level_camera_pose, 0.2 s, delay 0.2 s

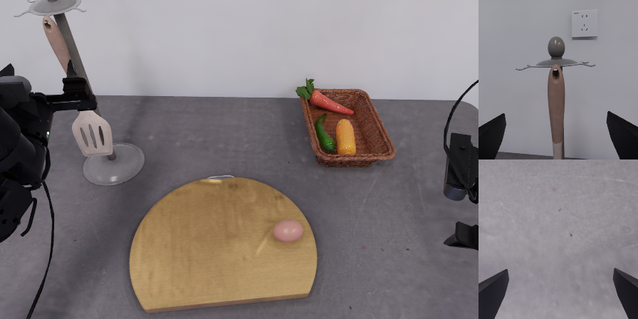R 339 449 319, -13 97 20, 39 -14 91, 88. L -299 271 462, -14 -20 97, 99 1 15, 83. Camera 622, 0 71 71, 100 0 0
R585612330487597520539486591088 L425568366486480597599501515083

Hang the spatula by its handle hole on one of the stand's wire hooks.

L426567361485487598599501515084
